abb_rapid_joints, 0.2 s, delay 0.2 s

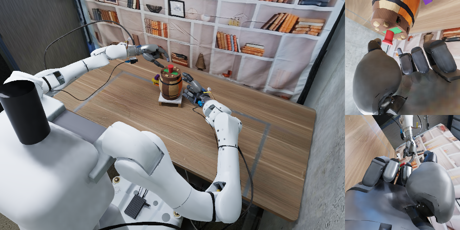R joints -57 -51 3 -120 96 -43 -5, 523 -106 329, 10 95 30, -48 -22 85, 48, tips -66 -135 233, -63 -195 232, -28 -136 138, -7 -141 132, 7 -152 120. L joints 17 44 40 -83 -1 -7 -18, 674 81 255, 0 -71 -70, 100 0 -1, 52, tips -71 136 222, -71 200 222, -32 148 125, -15 158 120, 5 162 111. Camera -231 -439 965, 60 31 -73, 46 -89 0
T_ROB_R: MoveAbsJ [-56.9,-51.1,3.1,-119.6,95.5,-43.0,-4.7], vmax, fine, tool0;
T_ROB_R: g_MoveTo 47.9;
T_ROB_R: Set_thumb [-65.6,-135.1,232.9];
T_ROB_R: Set_index [-63.3,-195.1,232.3];
T_ROB_R: Set_middle [-28.2,-136.2,137.5];
T_ROB_R: Set_ring [-6.8,-141.0,132.5];
T_ROB_R: Set_little [6.9,-152.1,120.4];
T_ROB_L: MoveAbsJ [17.3,43.7,39.8,-83.0,-0.6,-6.9,-17.7], vmax, fine, tool0;
T_ROB_L: g_MoveTo 52.2;
T_ROB_L: Set_thumb [-71.2,135.6,222.1];
T_ROB_L: Set_index [-70.7,199.8,222.2];
T_ROB_L: Set_middle [-31.8,148.5,125.5];
T_ROB_L: Set_ring [-15.2,157.6,120.2];
T_ROB_L: Set_little [4.6,161.8,111.1];

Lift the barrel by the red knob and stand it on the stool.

T_ROB_R: g_MoveTo 50.4;
T_ROB_R: Set_thumb [-65.4,-135.9,232.9];
T_ROB_R: Set_index [-63.0,-194.4,232.2];
T_ROB_R: Set_middle [-28.2,-136.2,137.6];
T_ROB_L: MoveAbsJ [15.7,47.6,36.6,-85.6,-4.2,-5.9,-22.0], vmax, fine, tool0;
T_ROB_L: g_MoveTo 54.9;
T_ROB_L: Set_thumb [-71.0,136.1,222.1];
T_ROB_L: Set_index [-70.5,199.3,222.2];
T_ROB_L: Set_middle [-31.8,148.4,125.6];
T_ROB_L: Set_little [4.6,161.8,111.0];
